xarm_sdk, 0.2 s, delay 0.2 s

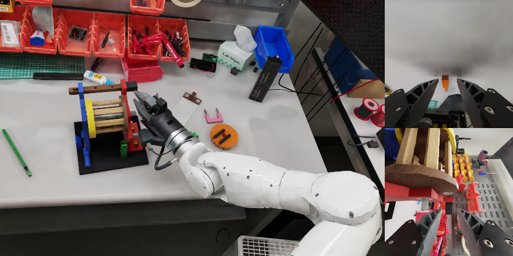R 581 11 178, 73 68 0, 0 0 100, 30. L 539 613 21, 44 23 -87, -43 90 2, 37. Camera -15 -8 858, 60 -15 -79, 0 -98 18
right.set_servo_cartesian([580.9, 10.8, 178.2, 90.0, -0.2, 133.2])
right.set_gripper_position(303)
left.set_servo_cartesian([538.8, 612.6, 20.9, 179.0, 29.5, -154.9])
left.set_gripper_position(374)

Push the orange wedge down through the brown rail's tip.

right.set_servo_cartesian([581.0, 10.8, 178.2, 90.1, -0.2, 133.1])
right.set_gripper_position(304)
left.set_servo_cartesian([544.6, 613.0, 14.6, 179.1, 29.6, -155.0])
left.set_gripper_position(363)
